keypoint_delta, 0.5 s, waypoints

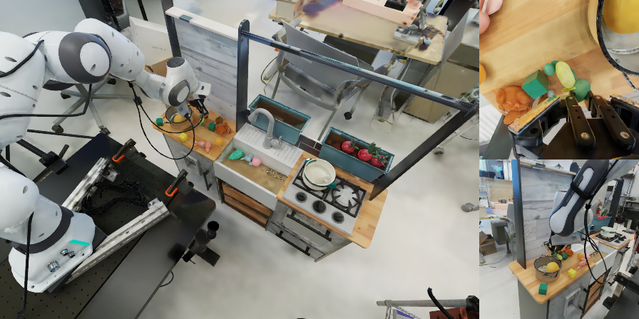R -172 883 806, 19 98 11, -57 1 82, 18. Camera 926, 0 85 53, 100 0 0

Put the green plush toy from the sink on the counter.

R503504501517501463471501534
